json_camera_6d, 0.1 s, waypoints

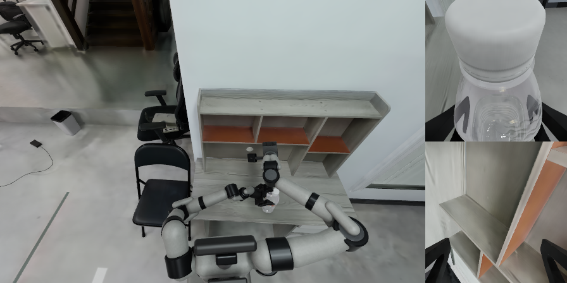R 306 63 963, 32 -11 94, -13 -99 -7, 89. L 324 312 1004, 91 34 25, -11 75 -65, 58. Camera 1135, -1 -66 -75
{"right": {"position": [0.306, 0.063, 0.963], "rotation": [-0.941, 0.096, 0.326, -0.126, -0.989, -0.072], "gripper": 0.089}, "left": {"position": [0.324, 0.312, 1.004], "rotation": [0.411, -0.565, -0.715, -0.105, 0.750, -0.653], "gripper": 0.058}}

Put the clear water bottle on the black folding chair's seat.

{"right": {"position": [0.306, 0.063, 0.963], "rotation": [-0.941, 0.091, 0.326, -0.121, -0.990, -0.072], "gripper": 0.089}, "left": {"position": [0.248, 0.266, 0.979], "rotation": [0.415, -0.642, -0.645, 0.137, 0.745, -0.653], "gripper": 0.052}}
